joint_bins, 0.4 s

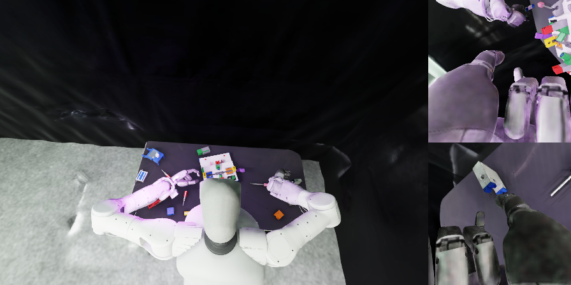R joints 99 -55 -47 93 -130 33 -37, 460 -454 73, 14 -84 -52, -99 -17 1, 29, tips -40 -76 199, -36 -111 197, -18 -75 99, 1 -78 91, 19 -87 80. L joints 76 -78 -18 110 -41 -7 24, 363 141 196, -6 -98 -16, 95 0 -32, 29, tips -44 77 197, -42 114 197, -17 75 101, 3 76 93, 21 82 84. Camera -86 36 1324, 53 2 -85, 8 -100 2

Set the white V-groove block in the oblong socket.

117 123 142 126 119 133 128 84 128 128 128 128 128 128 128 128 128 128 128 128 128 128 128 128 128 128 128 128 128 128 83 128 128 128 128 128 128 128 128 128 128 128 128 128 128 128
